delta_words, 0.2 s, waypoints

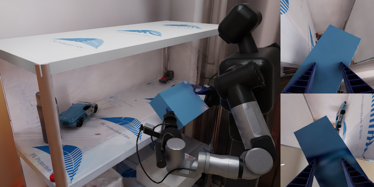R 288 499 1160, -97 -11 -21, -14 98 13, 55. L 118 499 969, -7 -10 99, 11 -99 -9, 54. Camera 1027, 0 38 93, 100 0 0

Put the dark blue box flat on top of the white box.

R right 32 down 21 near 33 tipaway 2 ccw 3 tipleft 3 close 1 L right 42 down 24 near 24 tipaway 3 cw 1 tipleft 2 open 1
